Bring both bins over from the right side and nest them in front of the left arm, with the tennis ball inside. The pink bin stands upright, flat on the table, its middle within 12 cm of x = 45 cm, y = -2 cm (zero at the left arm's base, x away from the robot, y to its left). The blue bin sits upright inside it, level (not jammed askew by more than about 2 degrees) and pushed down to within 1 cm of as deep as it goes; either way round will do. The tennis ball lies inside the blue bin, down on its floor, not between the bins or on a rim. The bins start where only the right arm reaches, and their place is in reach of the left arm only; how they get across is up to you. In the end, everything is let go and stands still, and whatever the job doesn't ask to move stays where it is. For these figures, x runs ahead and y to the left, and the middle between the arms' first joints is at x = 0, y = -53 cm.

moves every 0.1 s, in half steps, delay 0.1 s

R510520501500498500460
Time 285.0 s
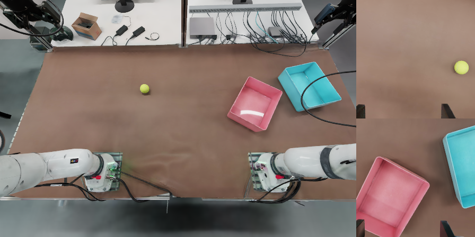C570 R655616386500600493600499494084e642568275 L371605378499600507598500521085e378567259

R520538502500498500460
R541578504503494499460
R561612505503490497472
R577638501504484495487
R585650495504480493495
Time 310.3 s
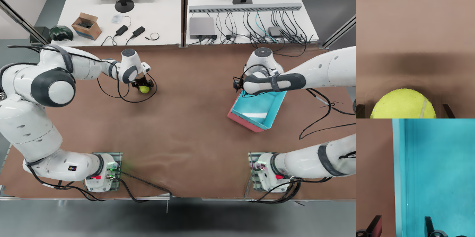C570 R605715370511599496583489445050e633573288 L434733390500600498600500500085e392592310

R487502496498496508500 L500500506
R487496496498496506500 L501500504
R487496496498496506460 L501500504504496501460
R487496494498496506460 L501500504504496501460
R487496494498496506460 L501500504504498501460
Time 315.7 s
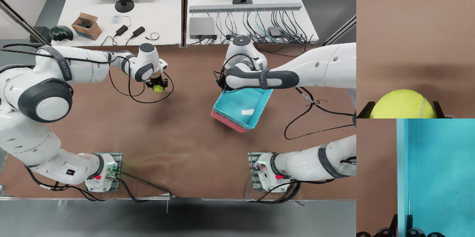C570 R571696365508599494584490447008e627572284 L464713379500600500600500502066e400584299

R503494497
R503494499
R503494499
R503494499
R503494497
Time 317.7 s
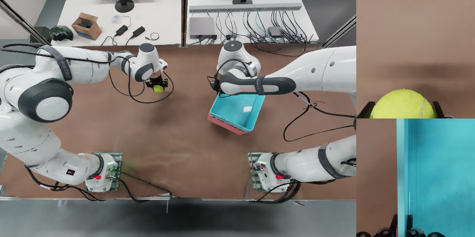C570 R559695357510599497590490457008e624572283 L464713379500600500600500501066e400584299

R317528430496442499491
R315534436494442500491
R327542444494450500491
R340548450492456500491
R380564469492470500491
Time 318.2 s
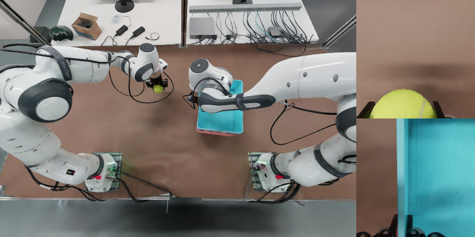C570 R528697341512599502599488490008e614577287 L464713379500600500600500501066e400584299

R415578484492482500491
R450580499493492502491
R474576509496498501491
R482564511
R484554510
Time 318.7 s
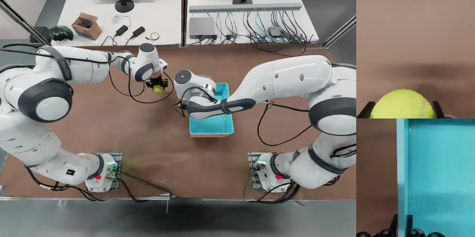C570 R516707336513599501599487500008e605585294 L464713379500600500600500501066e400584299

R482546505
R480544502
R480538502
R482532503
R482526503497500503525
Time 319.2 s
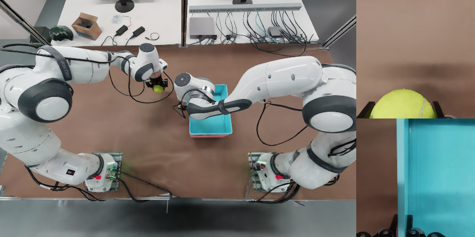C570 R516712337513599501599487500008e604587296 L464713379500600500600500501066e400584299

R482520503497500503525
R482518503497500503525
R486522498497500503514
R487500494
R487472489
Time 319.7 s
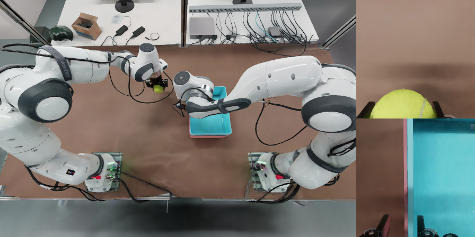C570 R515710339513599502599487500033e604587296 L464713379500600500600500501066e400584299

R482422490
R477382487494498505500
R500366487492498506540 L500476500
R524368491490496505540 L500454500
R581416502488496505540 L505406497
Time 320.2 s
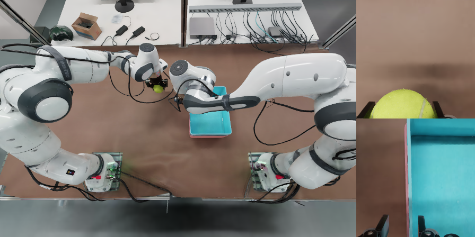C570 R514686339514599505599486498048e609580288 L464712378500600500600500502066e399583297

R626464512488496505536 L511366497
R662504519487494507524 L545350483
R681526519488494505511 L575350469
R683528519491496508500 L614394450
R679522518495496509500 L643438438
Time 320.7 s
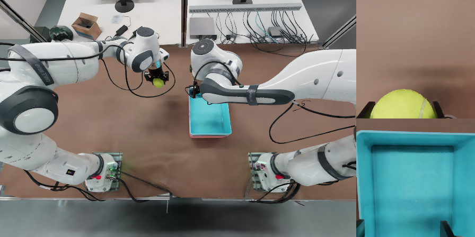C570 R538676344516599502599484499084e620572277 L469689375500600500600500500066e398578290

R675516517496496511500 L663478434
R672514518498496512500 L671502436
R672512520498496512500 L672514445
R669512522498496512500 L674520454
R666512525498494512500 L671522461501496503490
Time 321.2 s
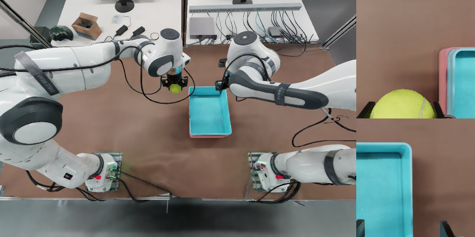C570 R576673350517599500599483498084e631567259 L501681356501600499600498499066e407581287

R664514526498494512500 L673520464
R659514527500494515500 L671518468503496503490
R657514528500496513500 L669518469505494504490
R630516526500496513500 L644518482505494504490
R606518523501494511500 L619520493506492502490
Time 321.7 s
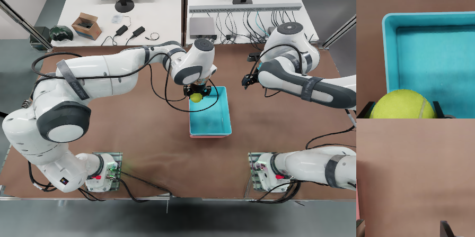C570 R606670354516599499599484498084e636566248 L526681343501600497600499497066e420589291

R559522519503492509500 L577520516506492502490
R525526514504492508500 L543520530508492502490
R503526511504492508500 L520518538508492502490
R497526510503492505500 L510514537507492504490
R496526511503492505500 L507514532509492505490
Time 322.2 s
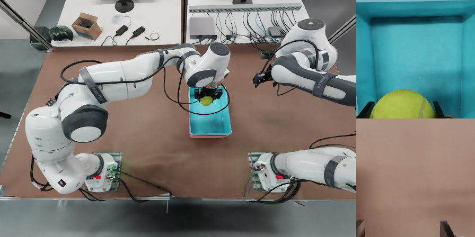C570 R617669355514599499599486497084e638566245 L538682340502600496600498497066e428597292

R496526511503492505500 L508514530509492505490
R496526511503492505500 L509516530510492503490
R496526511503492505500 L510518528508494502490
R496526511503492505500 L510518528508494502490
R497524510503494505500 L510518528508494502490
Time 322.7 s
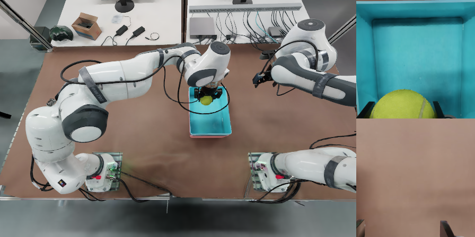C570 R617670356514599499599486498084e638566245 L537682340502600496600498498066e428597292

R497518510501496504500 L510518528508494502490
R498512508 L510518528508494502490
R497506510 L509516524508494502490
R495504509 L510512516504496501490
R495504509 L510506507
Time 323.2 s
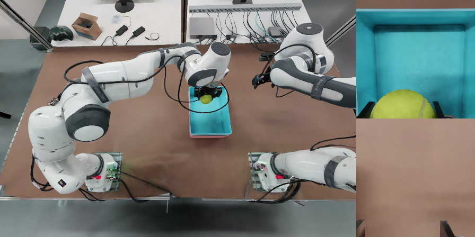C570 R617672356513599500599487501084e638566245 L538683343501600499600499500066e429598293

R495504509 L508500502
R495504509 L504498499
R495504509 L503496499
R496504507 L501498496
R496504507
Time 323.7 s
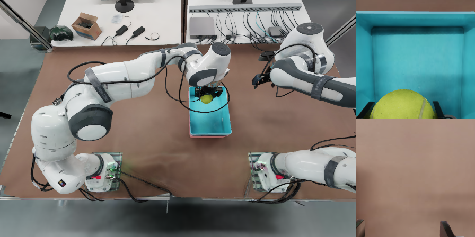C570 R617672356513599501599487501084e638566245 L539684344501600499600499500066e430600294

R494506505
R494506505
R494504505
R494504505
R493504502
R492504504
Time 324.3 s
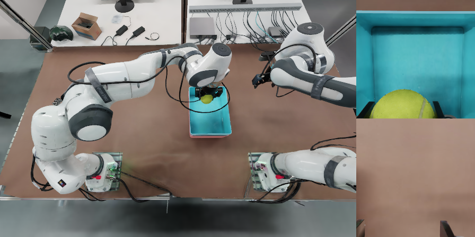C570 R617672356513599501599487501084e638566246 L539684344501600500600499500066e430600294

R493504502
R492504504
R493504502
R493504502 L507518485
R493504502 L513536471
R493504502 L520586456
R493504502 L524628449
R494504505 L516662461
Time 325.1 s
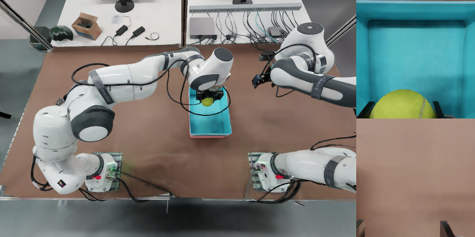C570 R617672356512599500599488501084e638566246 L541691339500600499600500500066e432603294

R496502505 L507678479
R497500503 L497648497
R499498504 L492610506
R499498504 L493566508
R499498504 L493538508
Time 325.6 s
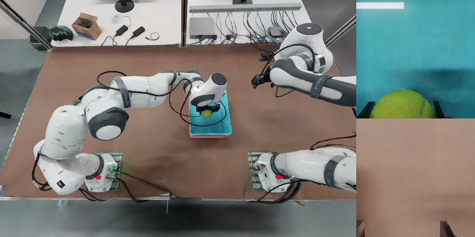C570 R617673356512599500599488501084e638566246 L543718335500600498600500500066e436610296

R499498504 L494516506
R499498504 L494506506
R499498504 L494502505504500499519
R499498504 L494500505504500499519
R499496504 L492500504504500499519
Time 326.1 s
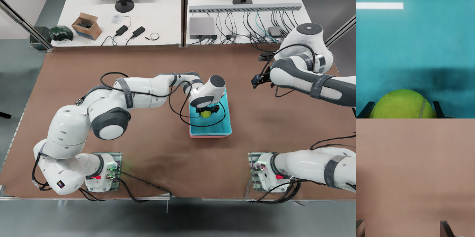C570 R617673356512599500599488501084e638566246 L543721336500600498600500500069e437612297

R499496504 L492498504504500499513
L491466503
L489436503
L489382501503500497483
L486340498502500494483
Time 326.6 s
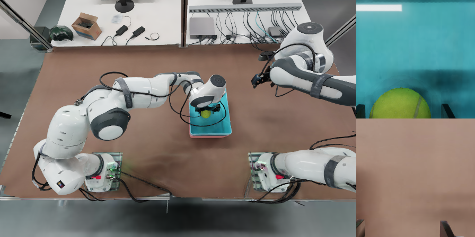C570 R616673357512599500599488501084e638566247 L544718337501600500600499500085e436610296

L452328493499500491467
L420334488495500490482
L361392484493500489485
L313446481492502491500
L312506479494502494500
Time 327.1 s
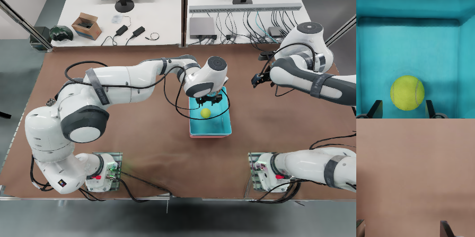C570 R616673357512599500599488501084e638566247 L539690339507600503600493501051e426595292

L327544475493502496500
L381574471495502496500
L432590470495502496500
L469594473495504496500
L487594481495504496500
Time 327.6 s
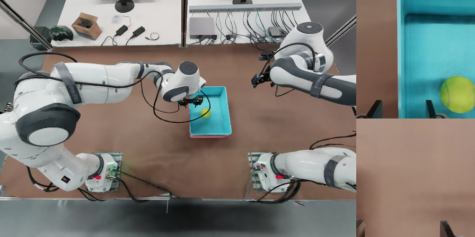C570 R616673357512599500599488501084e638566247 L517699338508600502600492501051e413583288

L496582492495502496500
L497574501
L498562506
L498554508
L498534508
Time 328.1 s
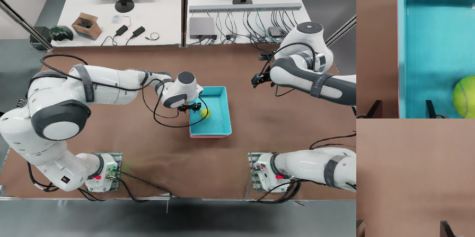C570 R616673357512599500599488501084e638566247 L517713335509600499600491501051e416587292

L496520507
L496508507
L495504509
L495502509503502499460
L495502511503502499460
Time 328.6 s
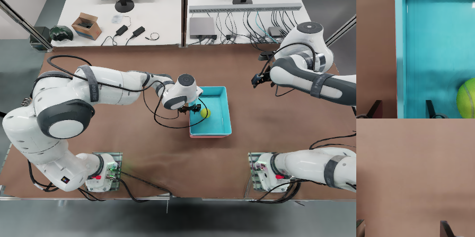C570 R616673357512599500599488501084e638566247 L517715335510600499600490501051e417589293

L495502511503502499460
L493502510503502499466
L493504508503502499482
L498502508503502499491
L498502508503502499491
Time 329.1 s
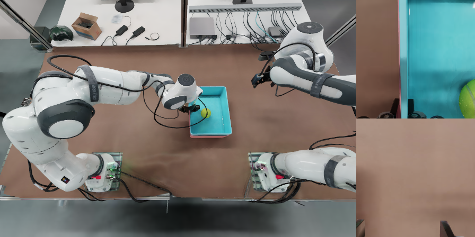C570 R616673357512599500599488501084e638566247 L517716335509600499600491501009e417588293

L498502508503502499491
L498502508
L498502508
L498502508
L498502508
L498480508
L498458508
L498420508
L496380507
L482350511
L471330512504500493492
L443352516503500490492
L416386515501500490492
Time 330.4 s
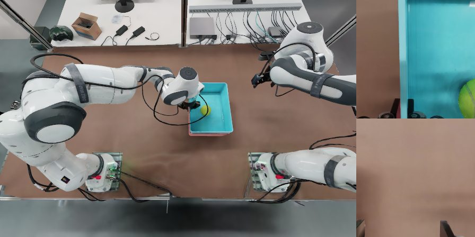C570 R616673357512599500599488501084e638566247 L515703337506600500600494501009e414584289

L393434515499502491492
L381468511498502493492
L382486509499502491492
L388490511499500489492
L404486512502500488492
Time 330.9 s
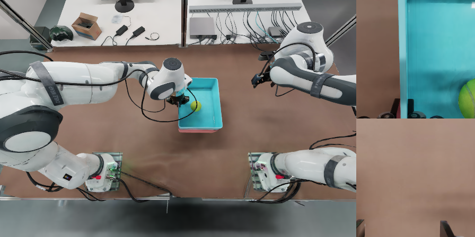C570 R616673357512599500599488501084e638566247 L497698340505600499600495500008e405577283

L414478513504500489492
L445468510506500487492
L469460505506500487492
L489454503506500487492
L497454501504500487492
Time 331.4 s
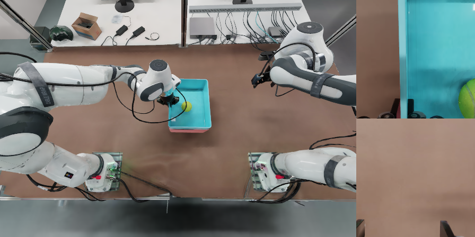C570 R616673357512599500599488501084e638566247 L485702342504600498600496500008e400574280

L501454504504500487492
L501456504504500487492
L499456504504500487492
L499456504504500487492
L499456504504500487492
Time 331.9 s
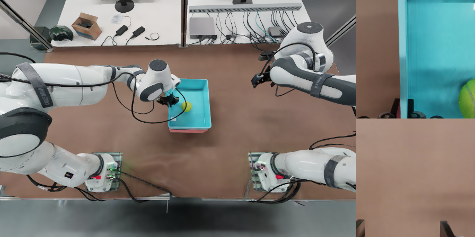C570 R616673357512599500599488501084e638566247 L485701342505600498600495500008e400574280

L499456504504498489492
L499456504504498489492
L496458505505498489492
L496462505505500491492
L498464506503500490492
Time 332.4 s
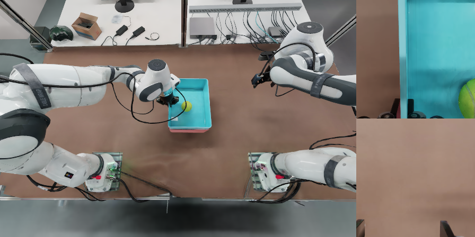C570 R616673357512599500599488501084e638566247 L485700341506600498600494500008e400574279

L498466506503500490492
L500466506503500490492
L500466506503498490492
L500464508503498490492
L500464508503498490492
L500464508503498490492
L500464506503498490492
L500464506503500490492
L500468506505500491492
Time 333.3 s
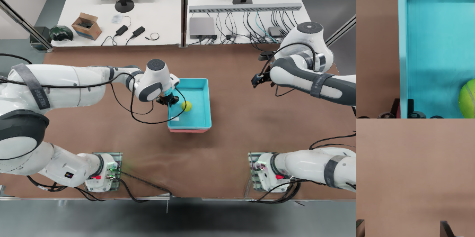C570 R616673357512599500599488501084e638566247 L485700341507600498600493500008e399573278

L499474504504500493492
L499478502502498494492
L499480502502498494492
L501478503502498494492
L501478503502498494492
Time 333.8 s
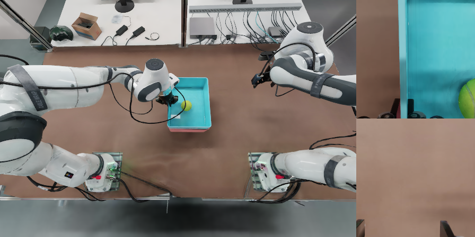C570 R616673357512599500599488501084e638566247 L484699342507600499600493500008e399573277

L503478505502498494492
L503478505502498494492
L503478505502498494492
L503478505502498494492
L503478505502498494492
L501480504
L499484502
L498492499
hold
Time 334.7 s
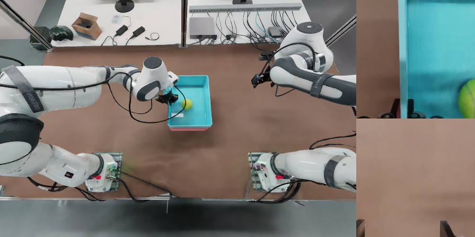C570 R616673357512599500599488501084e638566247 L485696342509600500600491500008e398572275

hold
hold
hold
hold
hold
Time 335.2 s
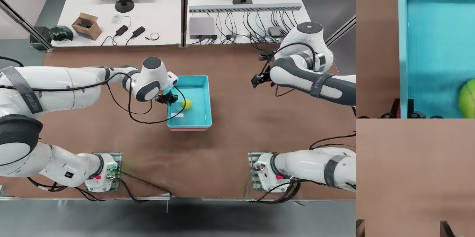C570 R616673357512599500599488501084e638566247 L484696342510600500600490500008e398572275

hold
L477500505
L453502510
L404504520
L362504526
L327502530
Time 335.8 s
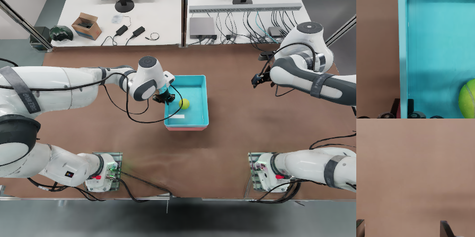C570 R616673357512599500599488501084e638566247 L478697344511599499599489500008e396571273

L313500527
L310500524
L315500522
L320500519502500501492
L324502520
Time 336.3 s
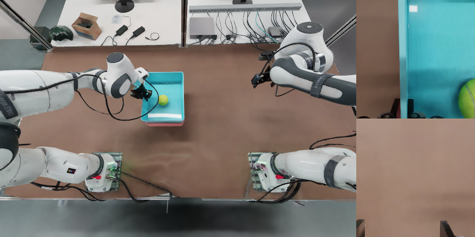C570 R616673357512599500599488501084e638566247 L444698351510599500599490500008e388568265

L326502521
L328502522499500497492
L330502522
L330502522
L330502522
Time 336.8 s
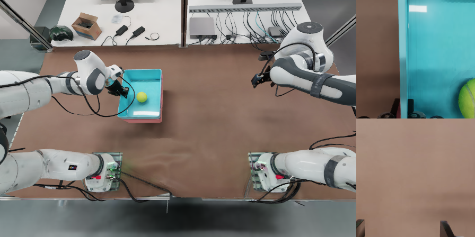C570 R616673357512599500599488501084e638566247 L409699358511599501599489500008e382567261

L330504522
L330504522
L328508522493502502492
L346520523492502504492
L364534525490504505492
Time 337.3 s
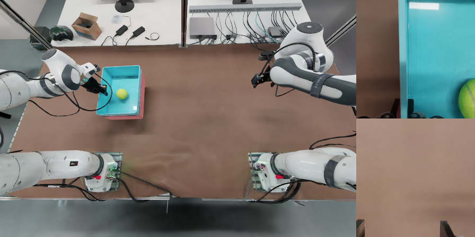C570 R616673357512599500599488501084e638566247 L377699362514599505599486502008e377567262

L407556521488504505492
L440574517486506506492
L471576514486504504492
L486570510488504505492
L493558508489504503492
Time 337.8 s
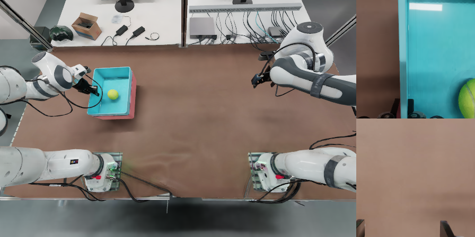C570 R616673357512599500599488501084e638566247 L362706365513599505599487502008e374568270

L496546505491504501492
L501540504491504501492
L503538505492504500492
L505532504492502500492
L505526504492502500492
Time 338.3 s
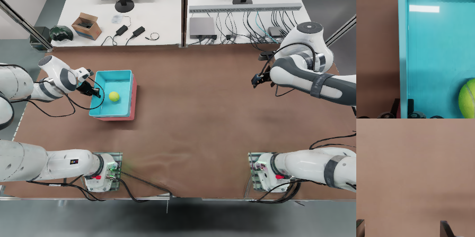C570 R616673357512599500599488501084e638566247 L361712365511599504599489501008e374570276

L507520504492502500526
L507516504492502498526
L507514504492502498526
L508520494490502499514
L507500485488504498500
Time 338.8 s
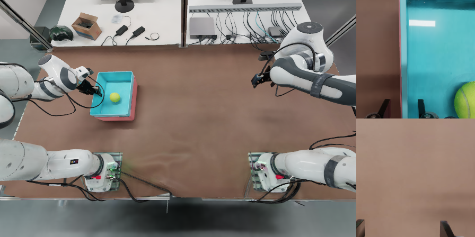C570 R616673357512599500599488501084e638566247 L360711368511599506599489501034e374570276

L504476480487504500500
L498430479487504500540
L489392476487502500540
L480370471487502502540
L470362468486500506537
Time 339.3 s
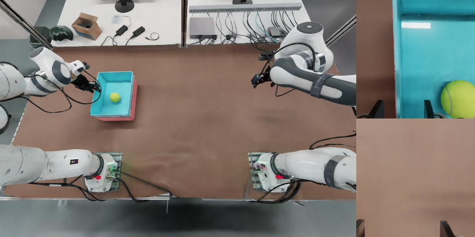C570 R616673357512599500599488501084e638566247 L362699370515599507599485500054e374568269

L469388465485500508525
L470418468482498509512
L474468471482496509500
L476506476480496510500
L476530478480496510500
